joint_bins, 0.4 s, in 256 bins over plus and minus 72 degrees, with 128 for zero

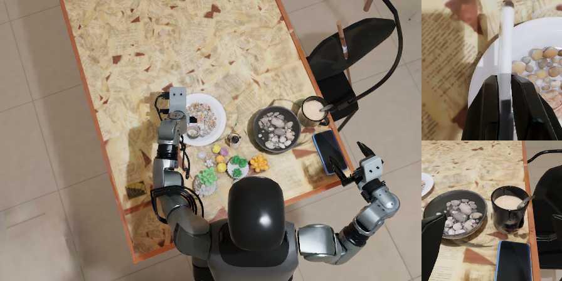R joints -9 -22 -57 -35 7 53 81, 243 -263 209, 85 45 -27, 45 -89 -4, 82. L joints -61 35 -11 32 -51 66 19, 408 205 58, 56 1 -83, 2 -100 0, 10. Camera -29 98 1311, 26 1 -97, 2 -100 0

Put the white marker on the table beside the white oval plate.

128 128 128 128 128 128 128 255 129 146 115 144 135 124 96 0
